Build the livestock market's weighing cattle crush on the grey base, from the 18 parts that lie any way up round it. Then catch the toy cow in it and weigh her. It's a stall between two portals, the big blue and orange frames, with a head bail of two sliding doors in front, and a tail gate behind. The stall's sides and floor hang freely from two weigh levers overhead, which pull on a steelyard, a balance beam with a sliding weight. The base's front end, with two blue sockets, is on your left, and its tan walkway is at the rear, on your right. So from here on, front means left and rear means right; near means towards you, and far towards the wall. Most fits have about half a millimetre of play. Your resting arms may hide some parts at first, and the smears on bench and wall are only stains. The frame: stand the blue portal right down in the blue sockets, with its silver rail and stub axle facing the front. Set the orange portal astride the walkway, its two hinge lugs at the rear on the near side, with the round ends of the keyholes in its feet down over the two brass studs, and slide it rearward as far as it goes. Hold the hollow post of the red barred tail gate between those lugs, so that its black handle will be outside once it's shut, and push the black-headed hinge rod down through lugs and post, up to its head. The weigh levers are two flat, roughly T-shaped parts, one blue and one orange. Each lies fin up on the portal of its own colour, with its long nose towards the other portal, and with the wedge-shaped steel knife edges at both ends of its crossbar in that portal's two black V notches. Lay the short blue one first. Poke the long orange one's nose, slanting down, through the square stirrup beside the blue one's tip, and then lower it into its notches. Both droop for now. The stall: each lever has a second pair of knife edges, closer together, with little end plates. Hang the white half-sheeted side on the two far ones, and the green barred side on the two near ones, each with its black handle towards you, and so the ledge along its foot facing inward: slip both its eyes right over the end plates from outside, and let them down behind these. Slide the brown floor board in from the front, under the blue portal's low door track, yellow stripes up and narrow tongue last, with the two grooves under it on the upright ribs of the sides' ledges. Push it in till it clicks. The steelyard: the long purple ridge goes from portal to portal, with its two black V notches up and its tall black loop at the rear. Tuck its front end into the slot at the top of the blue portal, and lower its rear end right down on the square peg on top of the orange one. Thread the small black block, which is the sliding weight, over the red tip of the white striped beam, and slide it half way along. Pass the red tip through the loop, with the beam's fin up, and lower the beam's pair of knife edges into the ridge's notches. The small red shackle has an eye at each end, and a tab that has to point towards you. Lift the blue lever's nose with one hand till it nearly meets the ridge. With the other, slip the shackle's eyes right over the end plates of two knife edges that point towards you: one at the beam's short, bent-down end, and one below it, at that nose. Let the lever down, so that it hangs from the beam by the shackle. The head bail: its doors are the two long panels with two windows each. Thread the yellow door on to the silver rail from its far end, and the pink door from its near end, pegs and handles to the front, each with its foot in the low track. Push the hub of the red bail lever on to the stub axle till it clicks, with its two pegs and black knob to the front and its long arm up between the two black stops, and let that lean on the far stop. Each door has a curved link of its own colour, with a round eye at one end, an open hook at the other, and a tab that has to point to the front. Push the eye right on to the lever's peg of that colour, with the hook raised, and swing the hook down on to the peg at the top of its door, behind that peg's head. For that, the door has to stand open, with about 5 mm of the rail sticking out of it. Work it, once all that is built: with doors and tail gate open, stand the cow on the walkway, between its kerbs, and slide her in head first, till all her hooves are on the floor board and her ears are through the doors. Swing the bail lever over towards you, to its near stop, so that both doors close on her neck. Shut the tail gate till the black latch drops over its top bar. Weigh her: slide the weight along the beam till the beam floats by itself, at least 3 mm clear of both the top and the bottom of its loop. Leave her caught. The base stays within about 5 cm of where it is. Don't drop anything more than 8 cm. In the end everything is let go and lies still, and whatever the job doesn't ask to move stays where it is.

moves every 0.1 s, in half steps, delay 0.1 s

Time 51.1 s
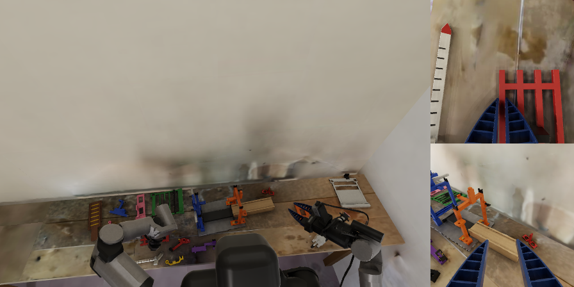C550 R580738356439534571576501565037e616741248 L405800339452587493483498598008e402699308

R615544474494550500500
R618548470494546500500
R614550466494544502500
R614556462494546502500
